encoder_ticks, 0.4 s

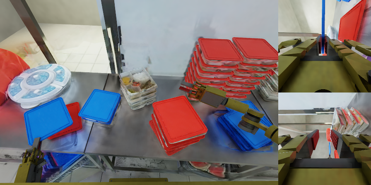R joints -83 52 -126 82 -25 42 -34, 568 -247 280, 50 86 0, -1 0 -100, 31. L joints -36 -58 131 -108 119 79 -39, 300 475 183, 96 26 -3, -3 -1 -100, 7. Torso joints 359. Base. Head 0 49. Camera 64 0 810, 65 -1 -76, -1 -100 0
1099,2636,615,2977,1758,2523,1661,31,1640,1392,3537,819,3397,2949,1602,7,359,0,0,2048,2047,2609

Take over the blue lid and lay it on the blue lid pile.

1099,2636,615,2977,1758,2523,1661,32,1531,1344,3609,809,3433,2853,1692,0,359,0,0,2048,2048,2607
